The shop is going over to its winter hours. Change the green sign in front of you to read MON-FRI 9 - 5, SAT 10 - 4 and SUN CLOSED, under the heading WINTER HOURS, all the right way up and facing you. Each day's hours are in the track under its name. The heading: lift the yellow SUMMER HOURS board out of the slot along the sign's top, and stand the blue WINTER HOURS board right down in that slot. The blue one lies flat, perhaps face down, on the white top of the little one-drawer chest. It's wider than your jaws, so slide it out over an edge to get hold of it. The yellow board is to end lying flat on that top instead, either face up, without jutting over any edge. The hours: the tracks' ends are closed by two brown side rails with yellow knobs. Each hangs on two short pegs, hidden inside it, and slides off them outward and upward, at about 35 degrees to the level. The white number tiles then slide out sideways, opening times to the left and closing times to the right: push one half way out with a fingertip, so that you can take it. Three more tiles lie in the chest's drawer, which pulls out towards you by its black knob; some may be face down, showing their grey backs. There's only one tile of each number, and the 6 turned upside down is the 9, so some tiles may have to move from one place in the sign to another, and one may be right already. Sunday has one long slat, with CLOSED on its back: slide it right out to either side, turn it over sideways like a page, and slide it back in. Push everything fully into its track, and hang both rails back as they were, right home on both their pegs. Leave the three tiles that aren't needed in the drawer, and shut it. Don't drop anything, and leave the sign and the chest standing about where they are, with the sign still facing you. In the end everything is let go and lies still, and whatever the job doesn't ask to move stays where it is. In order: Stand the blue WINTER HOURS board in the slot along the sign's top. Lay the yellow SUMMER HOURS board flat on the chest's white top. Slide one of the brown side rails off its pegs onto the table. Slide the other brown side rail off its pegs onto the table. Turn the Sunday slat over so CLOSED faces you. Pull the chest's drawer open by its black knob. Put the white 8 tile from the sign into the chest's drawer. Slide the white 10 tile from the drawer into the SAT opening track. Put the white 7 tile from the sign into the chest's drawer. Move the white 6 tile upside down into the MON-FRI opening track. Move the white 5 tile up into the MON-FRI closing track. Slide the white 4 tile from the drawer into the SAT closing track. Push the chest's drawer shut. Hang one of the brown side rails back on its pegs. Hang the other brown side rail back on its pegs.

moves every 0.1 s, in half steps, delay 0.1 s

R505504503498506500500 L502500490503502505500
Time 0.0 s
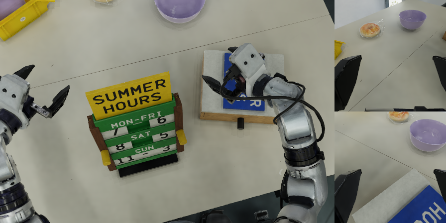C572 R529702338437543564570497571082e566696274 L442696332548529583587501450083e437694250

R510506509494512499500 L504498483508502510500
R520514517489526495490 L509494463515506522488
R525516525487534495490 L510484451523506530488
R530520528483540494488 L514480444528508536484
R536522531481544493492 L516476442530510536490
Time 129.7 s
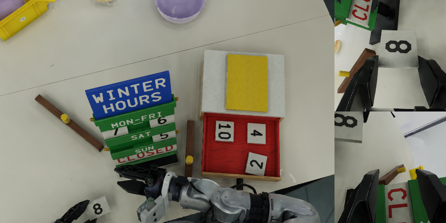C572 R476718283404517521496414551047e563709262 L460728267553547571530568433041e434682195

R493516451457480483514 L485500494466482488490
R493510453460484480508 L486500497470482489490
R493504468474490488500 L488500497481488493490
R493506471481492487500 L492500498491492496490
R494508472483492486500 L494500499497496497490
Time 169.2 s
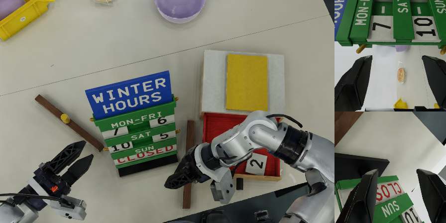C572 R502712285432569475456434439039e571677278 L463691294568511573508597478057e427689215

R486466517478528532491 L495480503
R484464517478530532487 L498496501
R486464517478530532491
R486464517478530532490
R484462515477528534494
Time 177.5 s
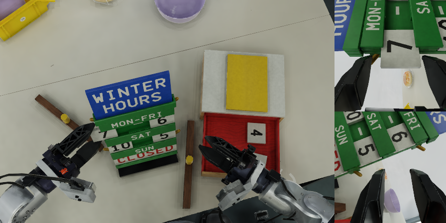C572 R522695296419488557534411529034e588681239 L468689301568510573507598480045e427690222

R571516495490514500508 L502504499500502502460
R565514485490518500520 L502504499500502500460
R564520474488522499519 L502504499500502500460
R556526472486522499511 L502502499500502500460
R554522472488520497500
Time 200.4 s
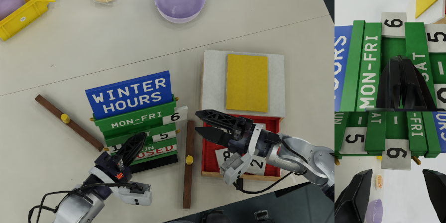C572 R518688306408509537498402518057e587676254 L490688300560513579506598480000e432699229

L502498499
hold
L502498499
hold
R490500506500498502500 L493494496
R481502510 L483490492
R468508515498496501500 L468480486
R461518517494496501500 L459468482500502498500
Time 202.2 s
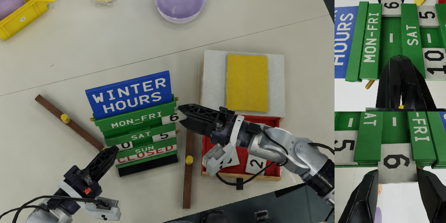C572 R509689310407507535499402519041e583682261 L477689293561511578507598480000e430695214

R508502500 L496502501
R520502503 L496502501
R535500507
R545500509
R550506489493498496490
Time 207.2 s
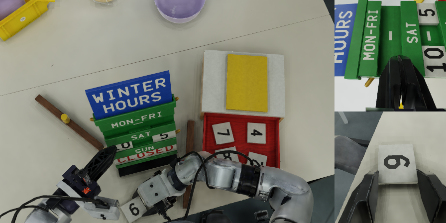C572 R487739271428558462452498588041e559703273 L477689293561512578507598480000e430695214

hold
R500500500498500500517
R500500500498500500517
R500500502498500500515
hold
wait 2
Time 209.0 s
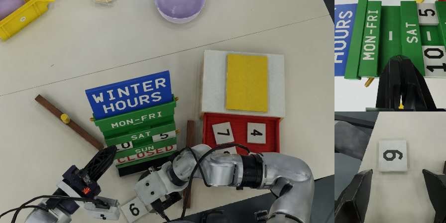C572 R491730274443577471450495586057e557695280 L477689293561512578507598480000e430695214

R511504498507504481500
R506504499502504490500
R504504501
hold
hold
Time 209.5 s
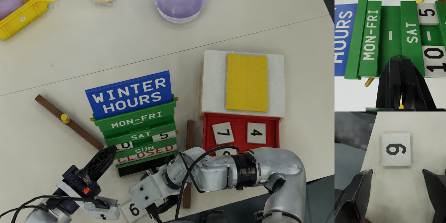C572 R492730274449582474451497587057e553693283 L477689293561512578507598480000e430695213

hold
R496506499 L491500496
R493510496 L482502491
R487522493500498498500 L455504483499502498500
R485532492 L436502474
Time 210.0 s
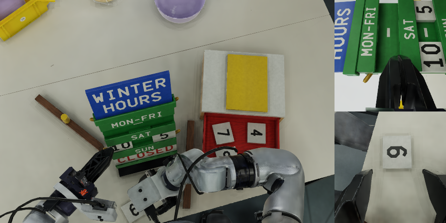C572 R491731272449582473450498587057e552694282 L473691292561513578507597479000e430694211

R488528497 L446496479
R492522500 L446490477
R492518500 L438492475
R490518498 L423500469501502496500
R494514501 L446496479
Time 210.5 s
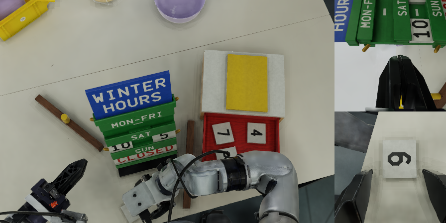C572 R488735271450582473450498586057e550696282 L459692286561513578508597478000e431691206

R496514501 L454496478
R494516501 L454498478499502496500
R494512501 L464498485
R498508501 L481494493
R501504502502500500460 L497492497
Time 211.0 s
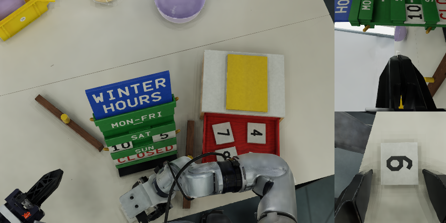C572 R487738270450582473450498587057e549697281 L451693283562513577509597477000e430690205

R501504502502500500460 L498492500
R501502502502500500460 L498494500
R501502502502500500460 L498494500
R501502502500500500460 L498496500
R501502502500500500460
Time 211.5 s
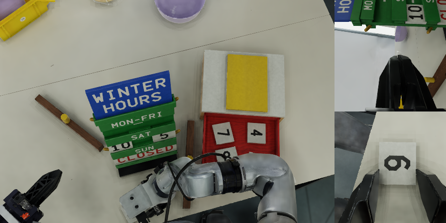C572 R487738270449582473450497586041e549697281 L451692283563512577509597477000e430690205

R501492502
R501482502
R496466501500504498490
R488452499500506502490
R464464497498520501490
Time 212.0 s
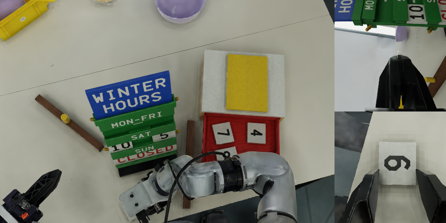C572 R487734271450583476452497587041e546697281 L451692283563512577510597478000e430689205

R442478494498530501490
R453492497498524500490
R466502506499526498490
R467504508500524498490
R459502500498522500490
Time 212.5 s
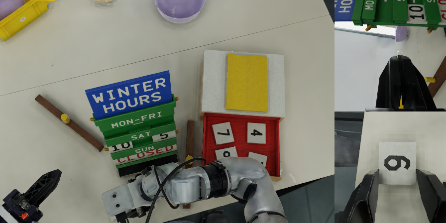C572 R477732269446582484468497595041e537700280 L451692283563512577510597478000e430689205

R474502506500518500490
R486510507500510500490
R493514504
R492516500
R495518497500500502490
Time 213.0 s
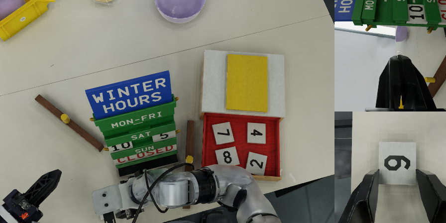C572 R474734270445583488475498597041e533702277 L451692283563512577510597478000e430689205

R495514497
R497514497e505496503
R497512497e505494505
R498508489
R496502491
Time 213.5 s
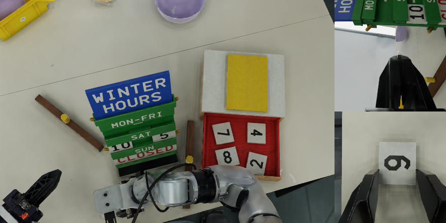C572 R474737271444583490476496597041e534703277 L451692283563512577510597478000e430689205

R498500493
R499500494
R499500494
R499500494
R499500494
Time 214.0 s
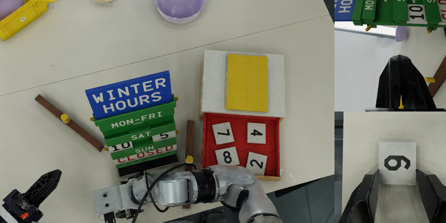C572 R473738271444582489476496597041e534703277 L451692283563512577510597478000e430689205

R499500496
hold
hold
hold
R500500498500500500518
R500500498500500500518
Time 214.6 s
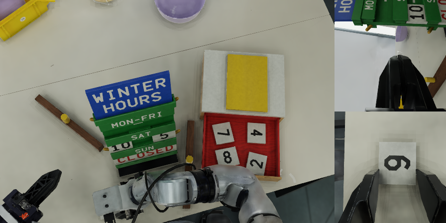C572 R473738270444582489476497597041e534703277 L451692283563512577510597478000e430689205

R500500500500500500515
hold
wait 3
R502492500
R506488501
R514472503
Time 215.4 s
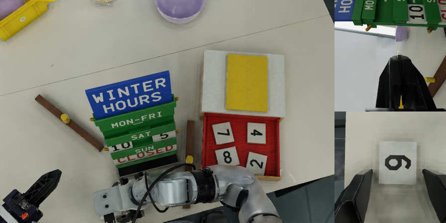C572 R474737270445582488475497597057e534702277 L451692283563512577510597478000e430689205

R519462507
R524462510
R526468512
R517480508
R507490506
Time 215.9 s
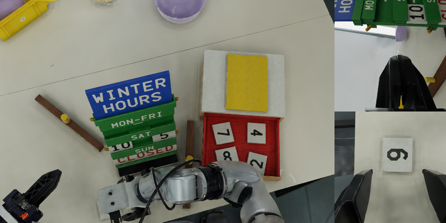C572 R478731271444582489475497597057e536701279 L451692283563512577510597478000e430689205

R503496503
R501498502
R501496504
R501498504
hold
hold
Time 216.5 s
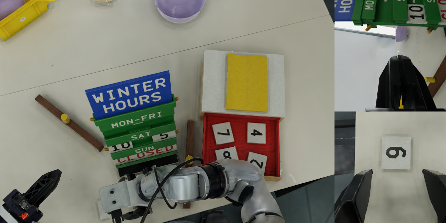C572 R478730271444582488475497597057e536701279 L451692283563512577510597478000e430689205

hold
R498506500
R494512499500504498500
R488524497500506498500
R487534495500508498500
R486536499502506500500
R484530498
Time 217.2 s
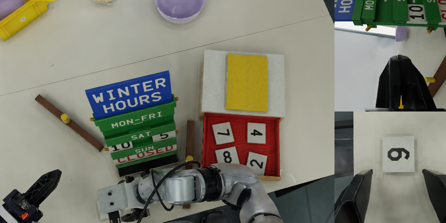C572 R476734270445583489478499598057e535702277 L451692283563512577510597478000e430689205

R486524499
R486520497e495496503
R492514498e497494503
R496508493
R499504496500500498460
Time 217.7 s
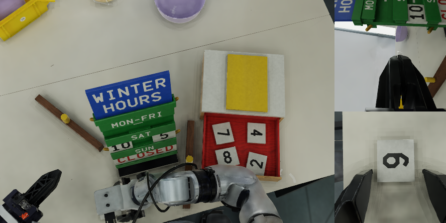C572 R474738270444582491479497598057e535703277 L451692283563512577510597478000e430689205

R500504498500500498460
R500502498500500498460
R500502498500500500460
R500502498500500500460
R500502498500500500460
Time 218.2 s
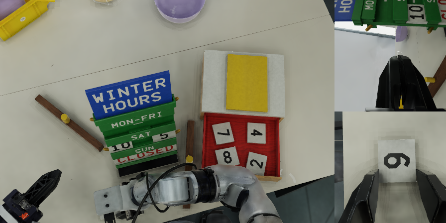C572 R474738270444583491479497598041e534702277 L451692283563512577510597478000e430689205

R500492498
R500482498
R506466499500496500490
R510452502501492502490
R534464502500478502490
R555482501498468501490
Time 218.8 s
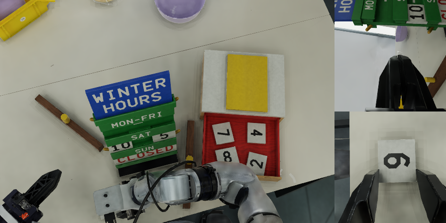C572 R476732270445583488474497597041e536699279 L451692283563512577510597478000e430689205

R543494500500474502490
R532496485497472503490e544462521
R529498491497474503490e541464516
R538500497498474501490
R521498491497480503490
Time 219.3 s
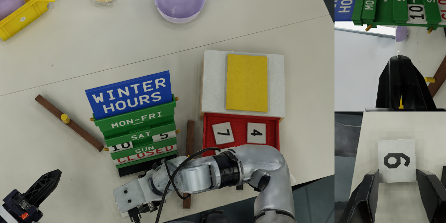C572 R486732272449583477457498590041e546692284 L451692283563512577510597478000e430689205

R509506498501488504490
R502512500501494502490
R501516506
R504516509
R502514509
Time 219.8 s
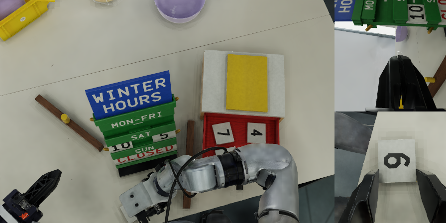C572 R488735271450582474452498587041e549691284 L451692283563512577510597478000e430689205

R502514507
R500514508
R501510506
R498504508
R499500506
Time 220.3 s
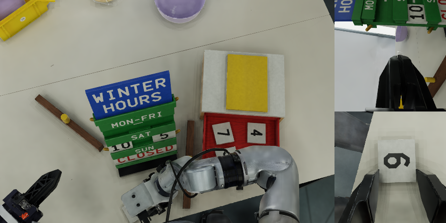C572 R488738271450582474451498587041e549692284 L451692283563512577510597478000e430689205

R499498506
R499498506
R499498506
R499498506
R499498504
hold
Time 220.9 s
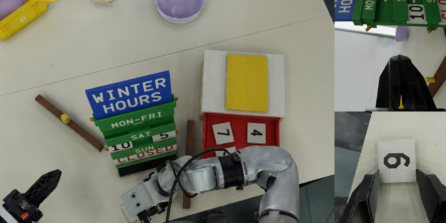C572 R488738271450583475452497587041e549692284 L451692283563512577510597478000e430689205

hold
hold
hold
R500500500500498500518
R500500500500498500518
R500500500500500500515
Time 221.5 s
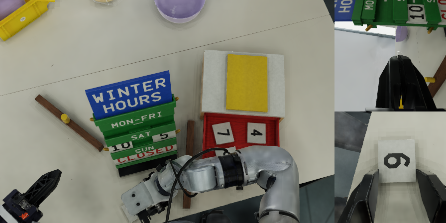C572 R488737272449582474451497587055e549692284 L451692283563512577510597478000e430689205

hold
hold
hold
hold
R504492501
R509482504
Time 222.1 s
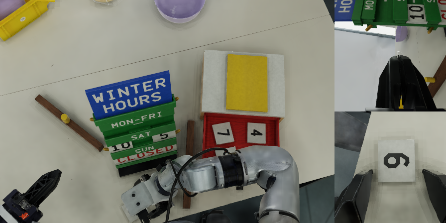C572 R488737272450583475452497587057e551691284 L451692283563512577510597478000e430689205

R519462513505500503500
R529448517506498508500
R542442523519498515500
R547442526527496523500
R549440526534496529500
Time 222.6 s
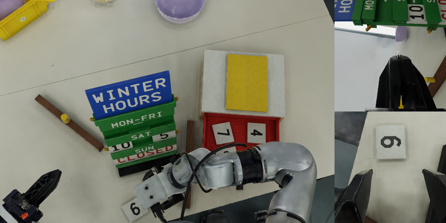C572 R497728277445582483453487587057e561684282 L451692283563512577510597478000e430689205

R548440532538496530500
R546438532540494530500
R543438533540494530500
R543438533540492530500
R543436533540492530500
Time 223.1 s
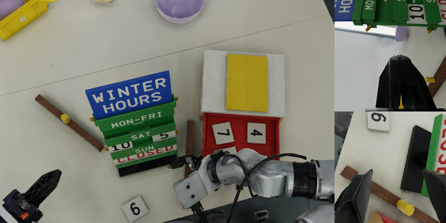C572 R510718284431572505459455579057e579671269 L451692283563512577510597478000e430689205

R545434534542494531500
R547436536541494533500
R547436534540494532500
R551440535538494532500
R560446533535498527500
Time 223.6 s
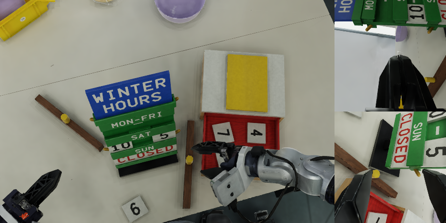C572 R521704293416550522470425559057e583656256 L451692283563512577510597478000e430689205

R564450534533498526500
R568450535533500525500
R570452535533502525500
R572452536536502523500
R573454538534502523500
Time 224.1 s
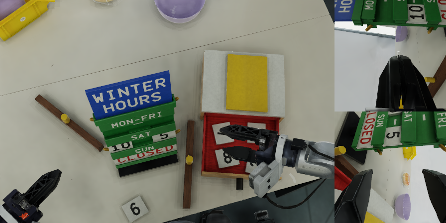C572 R533693300408524531487407534057e582653254 L451692283563512577510597478000e430689205

R564462534528502519500
R557468528523504516500
R539484518513504507500
R524496510506504501500
R513502507
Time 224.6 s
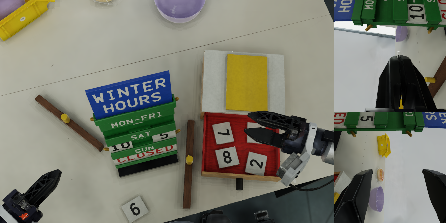C572 R542687305406509532497402519057e583656256 L451692283563512577510597478000e430689205

R509500506
R509500506
R509500506
R507500506
R505500503
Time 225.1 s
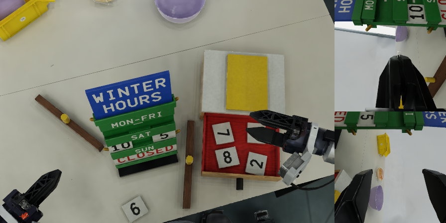C572 R542687305406509533497402518057e583657256 L451692283563512577510597478000e430689205

R504500501
hold
hold
hold
hold
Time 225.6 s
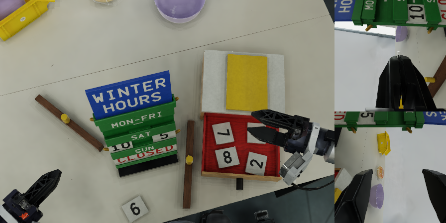C572 R543687305406509534497402518057e583656256 L451692283563512577510597478000e430689204

L498492493
L495484488
L488460472
L485440461
L484434457
L484434463508502500500
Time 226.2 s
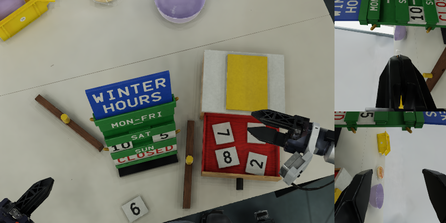C572 R543687305406509534497402518057e583656256 L448686277562514577509596475000e431684201

L491454479508502500500
L494474492506500499500
L499490498
L498496500
L498496500
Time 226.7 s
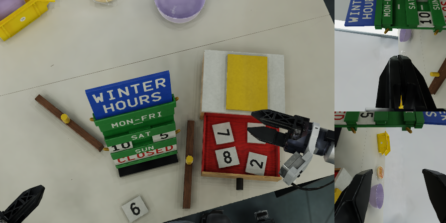C572 R543687305406509534497402518057e583656256 L447681274563512577508597478000e431681199

hold
hold
L501500504
L505500512
L511500523
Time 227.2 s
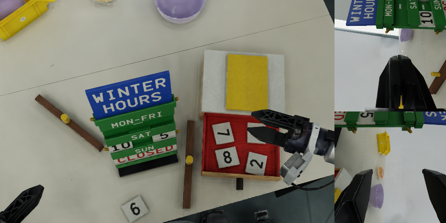C572 R543687305406509534497402518057e583656256 L447680275562511577510597479000e431681199

L514504528
L514508528
L511508523
L507508514
L507506512
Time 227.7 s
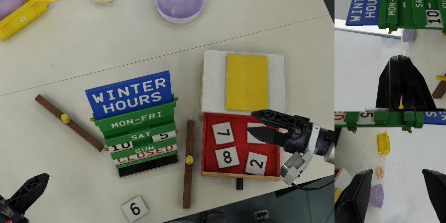C572 R543687305406509534497402518057e583656256 L449680280562511577510597479000e429681202

L507506512
L508504516
L508506516
L507506514
L504506507
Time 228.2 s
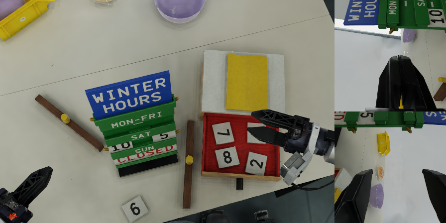C572 R543687305406509534497402518057e583656256 L450680282562511577510597479000e429681203

L503504503
L504502501
L502502500
hold
hold
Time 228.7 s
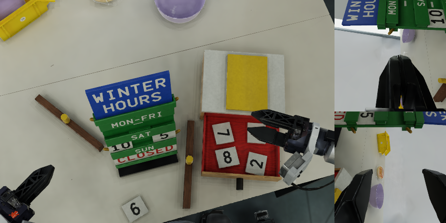C572 R543687305406509534497402518057e583656256 L451680283562511577510597478000e429681204

L500510502
L500516500
L500530500
L500536500
L500536500
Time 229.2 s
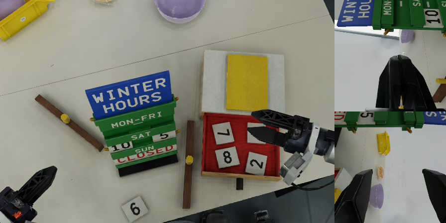C572 R543687305406509534497402518057e583656256 L451684283563511577509597479000e429683204

L500532500
L500520500
L500516500
L500516500
L500518500
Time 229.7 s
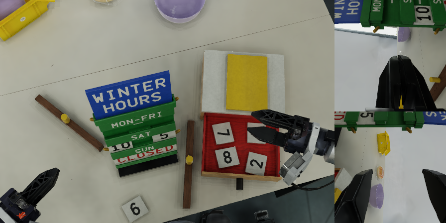C572 R543687305406509534497402518057e583656256 L451688283562512577509597478000e429686204

L500520500
L500520500
L500514500
L500508500
hold
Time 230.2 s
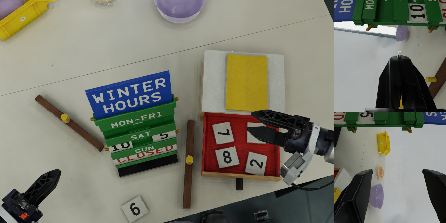C572 R543687305406509534497402518057e583656256 L451692283562512577509597478000e430688204

hold
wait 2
L498492493
L495484486
L486460472
L483438461
